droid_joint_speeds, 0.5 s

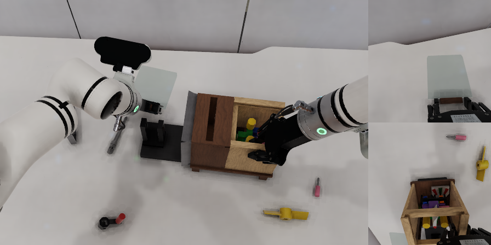R joints 54 83 -131 -71 -87 -58 -48, 378 -68 128, 5 49 -87, -100 9 0, 21. L joints -57 -103 134 36 -59 -38 -20, 518 156 24, 44 -10 -89, -22 -98 0, 53. Camera 94 51 776, 46 2 -89, 4 -100 0

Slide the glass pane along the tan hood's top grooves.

[0.00, 0.00, 0.00, 0.00, 0.00, 0.00, 0.00, 0.67, 0.01, 0.00, 0.00, 0.01, 0.00, 0.00, 0.02, 0.51]
